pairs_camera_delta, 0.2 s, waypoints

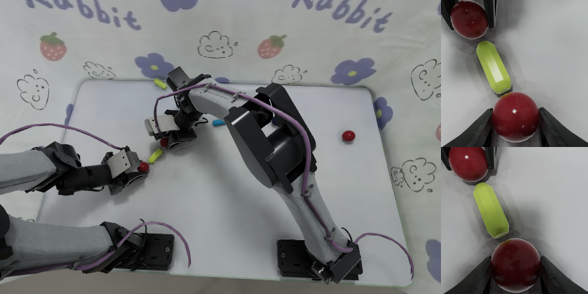R -165 -18 633, -61 56 56, -47 -83 31, 34. L -239 64 602, 64 -8 77, 46 84 -30, 34. Camera 606, -2 -33 -94

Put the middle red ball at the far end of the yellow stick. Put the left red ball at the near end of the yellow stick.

R: position x=+0 y=+3 z=-1 rotation rx=-0.1 ry=+0.4 rz=-0.2 grip=-12 | L: position x=+0 y=-1 z=+1 rotation rx=-0.6 ry=-0.5 rz=-0.5 grip=-13
